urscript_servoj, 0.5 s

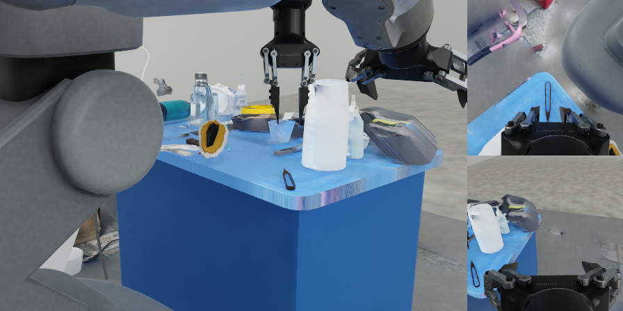R joints -112 77 73 135 20 -32 -37, 299 -345 165, 79 18 -58, 23 -97 0, 103. L joints -21 -78 67 -92 -9 32 71, 341 -113 105, -15 -14 -98, -68 73 0, 34. Camera -372 -649 295, 71 65 -27, 68 -74 0
servoj([-1.9626, 1.3453, 1.2666, 2.3559, 0.3467, -0.5567, -0.6426]) # right
rq_move(0) # right
servoj([-0.3598, -1.3608, 1.1757, -1.6077, -0.1488, 0.5519, 1.2452]) # left
rq_move(172) # left

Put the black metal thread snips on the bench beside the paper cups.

halt
